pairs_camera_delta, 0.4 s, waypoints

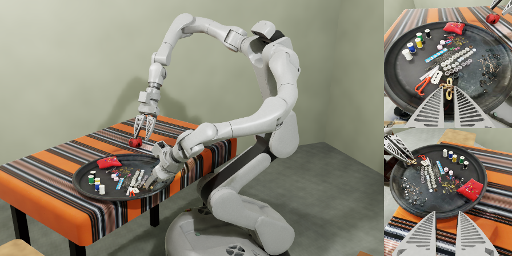R -240 41 1966, -22 96 -19, -93 -15 34, 49. L -169 232 1671, -48 53 69, 70 -25 67, 22. Camera 826, 0 -94 -34

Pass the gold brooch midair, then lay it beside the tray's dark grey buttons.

R: position x=+1 y=+1 z=+0 rotation rx=-1.7 ry=+8.2 rz=+2.4 grip=+1 | L: position x=+1 y=+9 z=+3 rotation rx=+0.0 ry=+0.1 rz=-0.3 grip=-4
